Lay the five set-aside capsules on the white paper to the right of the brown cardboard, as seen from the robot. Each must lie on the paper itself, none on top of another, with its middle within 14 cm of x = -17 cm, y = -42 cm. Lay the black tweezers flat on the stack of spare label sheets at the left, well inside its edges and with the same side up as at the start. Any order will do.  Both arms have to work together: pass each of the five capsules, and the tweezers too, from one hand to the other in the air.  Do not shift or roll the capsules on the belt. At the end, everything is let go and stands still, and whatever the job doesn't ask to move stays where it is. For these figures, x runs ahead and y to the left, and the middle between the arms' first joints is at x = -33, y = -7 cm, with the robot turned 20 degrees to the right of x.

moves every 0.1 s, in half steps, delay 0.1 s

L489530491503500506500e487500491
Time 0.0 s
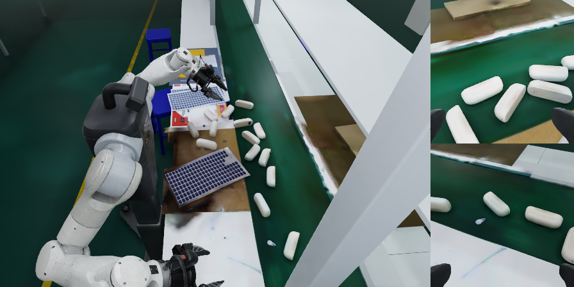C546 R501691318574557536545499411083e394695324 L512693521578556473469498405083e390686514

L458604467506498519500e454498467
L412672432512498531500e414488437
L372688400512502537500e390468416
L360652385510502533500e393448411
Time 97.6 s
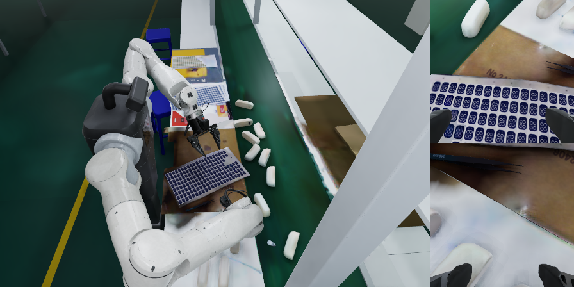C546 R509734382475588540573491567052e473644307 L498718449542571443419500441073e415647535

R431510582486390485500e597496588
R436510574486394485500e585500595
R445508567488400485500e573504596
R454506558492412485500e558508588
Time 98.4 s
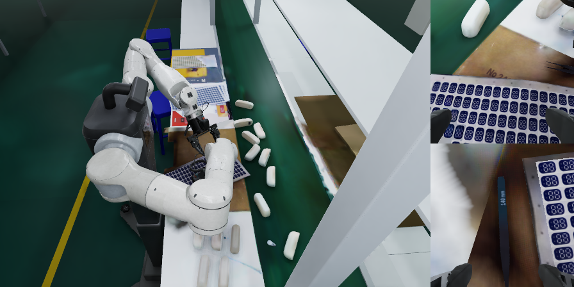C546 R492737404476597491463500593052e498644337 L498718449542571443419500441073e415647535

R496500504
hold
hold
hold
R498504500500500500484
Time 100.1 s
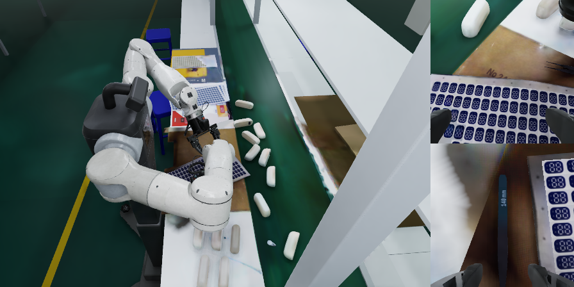C546 R491740404477597490462500592037e499644339 L498718449542571443419500441073e415647535

R500508496e500494504
R500506498e500494504
R502504498
R502504498
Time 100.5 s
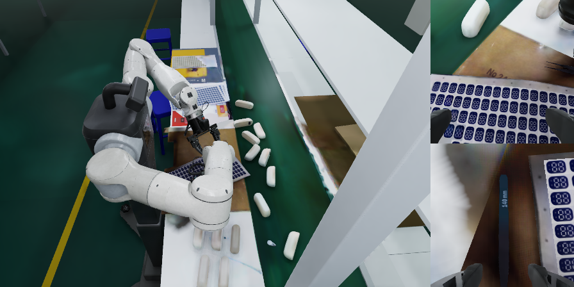C546 R491741403476597490462500593037e499643339 L498718449542571443419500441073e415647535

hold
hold
hold
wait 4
R496512500500500500483
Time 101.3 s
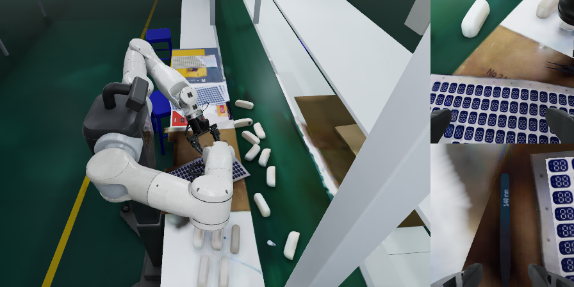C546 R491742403476597490462500593037e499644339 L498718449542571443419500441073e415647535

R494522499500500500483
R492526497498500502491
R494518499
R496514500
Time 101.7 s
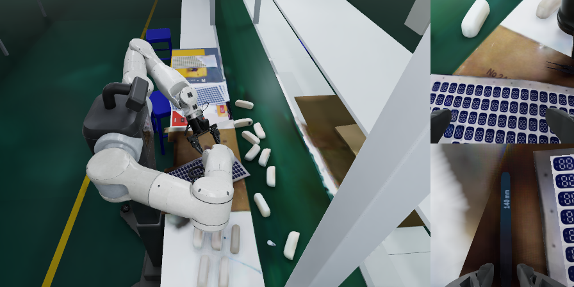C546 R490746403476596490462500593020e499646340 L498718449542571443419500441073e415647535

R496514500
R496514498
R496514498
R498508500500500500480
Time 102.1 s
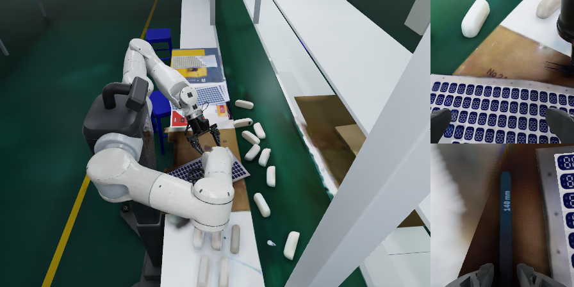C546 R490749402476596490462500593020e499648340 L498718449542571443419500441073e415647535

R498502500500500500480
R500500502500500498493
R500500502500500500493
R500500500500500500493
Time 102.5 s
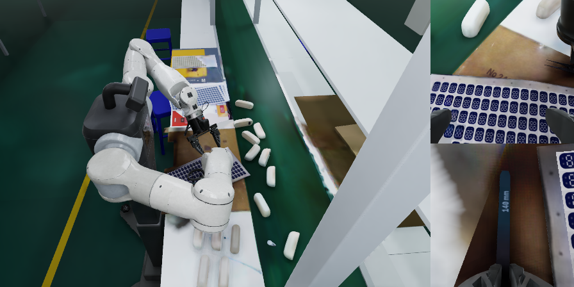C546 R490749402476597490462500593008e499648340 L498718449542571443419500441073e415647535

R500488500
R498476500
R502468502
R502466502
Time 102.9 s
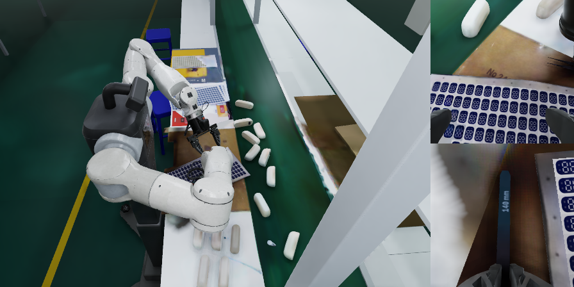C546 R489747402475596490462500593008e499646339 L498718449542571443419500441073e415647535

R502468502
R502480502
R502492502
hold
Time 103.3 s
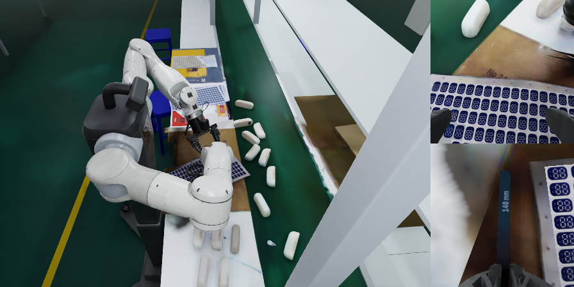C546 R489742402476597490463500593008e499643339 L498718449542571443419500441073e415647535

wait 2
R502496504502504500493e500498498
R504492516502520502493e500494500
R510486533504540504493e501488506
R524480548504554504493e501482510
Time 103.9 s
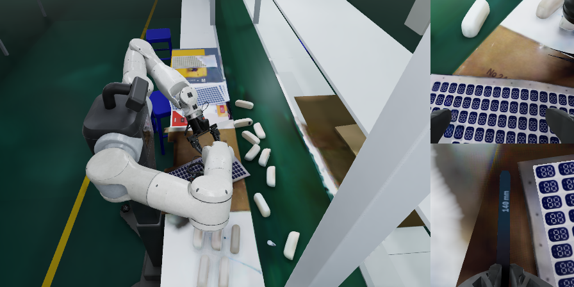C546 R490740406473596496477498597008e499642339 L498718449542571443419500441073e415647535

R537474556504568504493e502478514
R549470561504576504493e502474514
R563466557500580504493e502474516
R572464552498580502493e502474516
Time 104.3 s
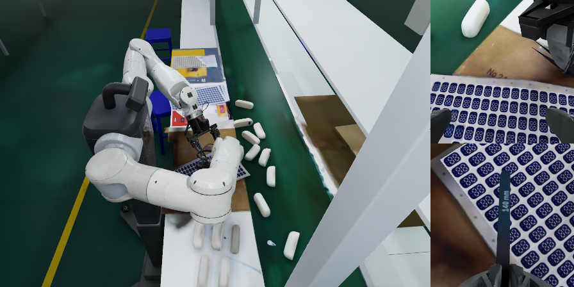C546 R498734418471595513532496595008e499637341 L498718449542571443419500441073e415647535

R575464544498576500493e500474514
R570466532496568500493e499474512
R563470519496558500493e499478510
R548478511496542500493e499484508
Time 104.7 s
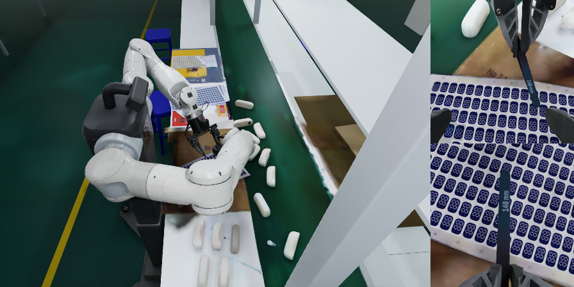C546 R511727426479595524574499567008e499633344 L498718449542571443419500441073e415647535

R531488505496524500493e499490506
R512496503498510498493e500496504
R506500499
hold
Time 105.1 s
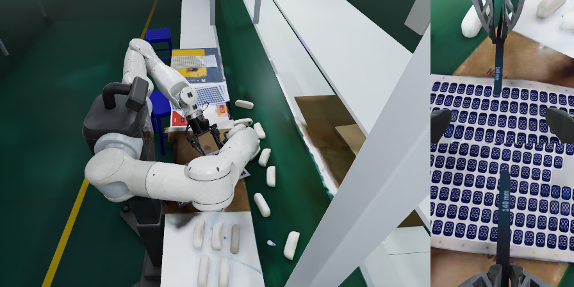C546 R515725426482595525581500559008e499631345 L498718449542571443419500441073e416647535

hold
hold
L507504493e514508502
L527516473498498500500e549530505
L544530449e587550504
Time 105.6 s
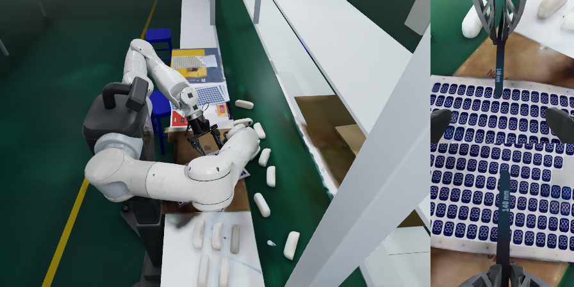C546 R515725426482595525581500559008e499631345 L501719446542570443420500440073e421650535

L547538436e606556494
L539538437e599548487
L523528457502502500500e567530486
L510514483e529512493
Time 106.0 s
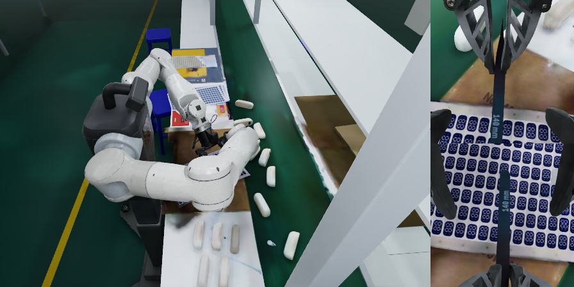C546 R515725426482595525581500559008e499631345 L508725435542570443420500441073e436658534

L504504498
hold
hold
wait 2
L500500500500500500460
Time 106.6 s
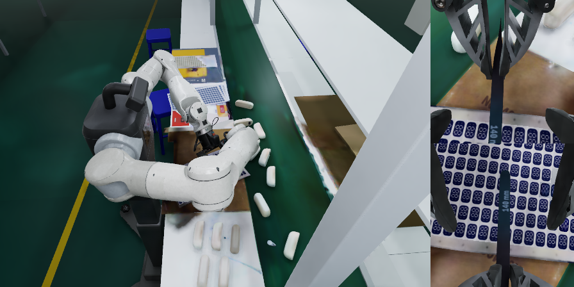C546 R515725426482595525581500559008e499631345 L509726434542570443419500441073e440659533

L500500500500500500460
L500500500500500500460
L500500500500500500460
L500500500500500500472
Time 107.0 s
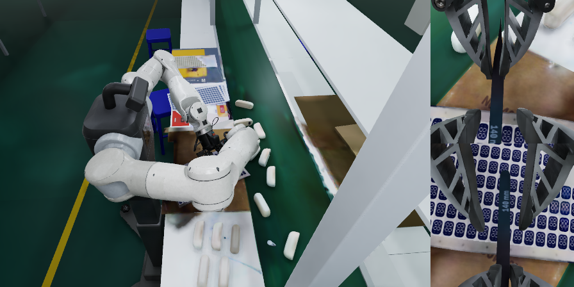C546 R515725426482595525581500559008e499631345 L509726434542571443419500441019e440659533

L500500500500500500490
L498500498500502500493
L498500498500502500493
L498500498500500500493
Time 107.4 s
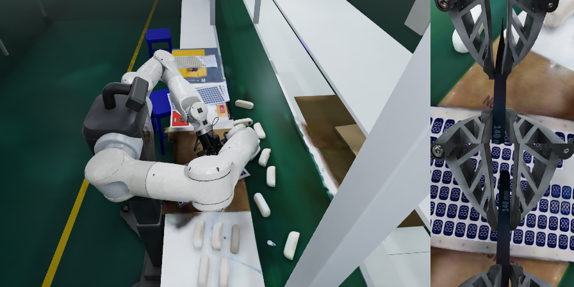C546 R515725426482595525581500559008e499631345 L509726434542571443419501441008e440659533

hold
hold
hold
hold
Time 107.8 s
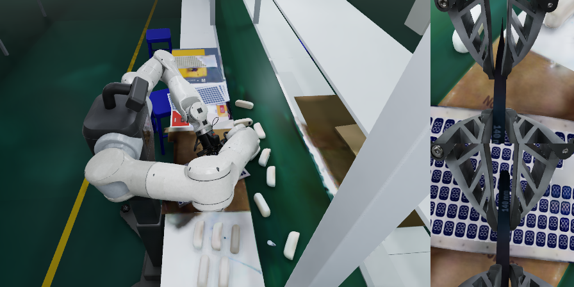C546 R515725426482595525581500559008e499631345 L509726434542571443419501441008e440659533

R500500500500500500540
R500500500500500500540
R500488498500500502540
R501476494500500502540
R503470494502500500532
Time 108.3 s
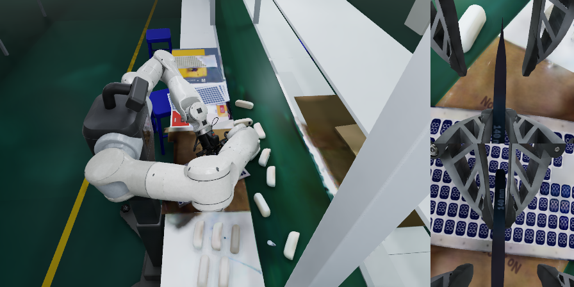C546 R516723425482595525581500558065e498630344 L509726434542570443419500441008e440659533

R504470496500498500518
R500472496500498502505
R500478498
R498490498
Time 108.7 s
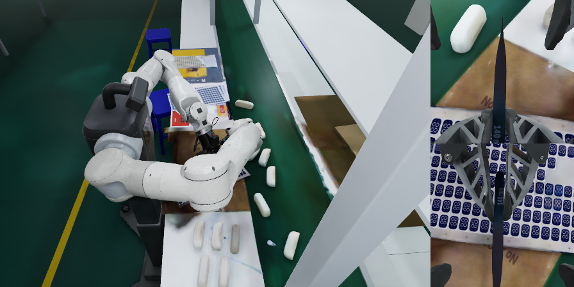C546 R517718424482595525581500558082e497628343 L509726434542571443419500441008e440659533

R496498500
R494500501
R494500501
R494500501
R494500501
R496500500
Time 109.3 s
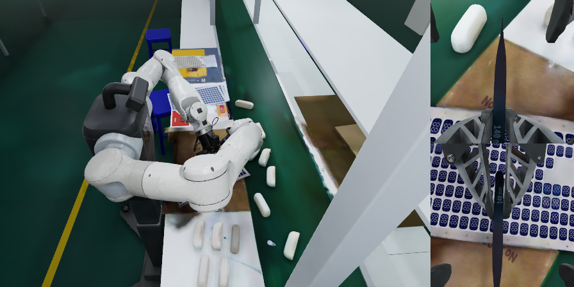C546 R517718424482595525581500559082e497628342 L509726434542571443419501441008e440659533

hold
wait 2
L508504515500498502493e494496503
L531514557502488502493e481488506
L557524616506474501493e461476508
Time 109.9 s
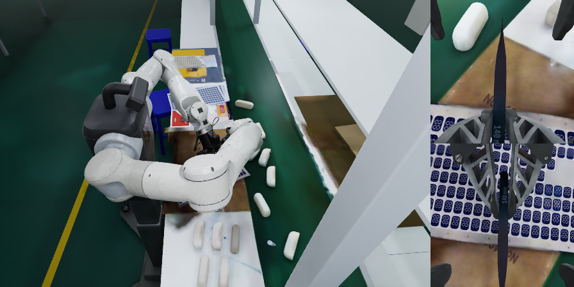C546 R517718424482595525581500559082e497628342 L511727439543571445421500438008e436658534

L572530677510464501493e443470511
L575526733510454501493e426466508
L560520783508446499493e412468504
L526508817507440495493e399474495
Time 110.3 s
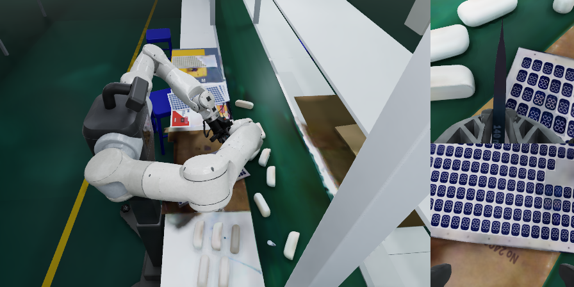C546 R517718424482595525581500559082e497628342 L524732476555574461440503420008e425653535

L478500837505436493493e390484486
L427494830501436492493e387498477
L376496810501438492493e391508466
L335506770499442492493e399518459
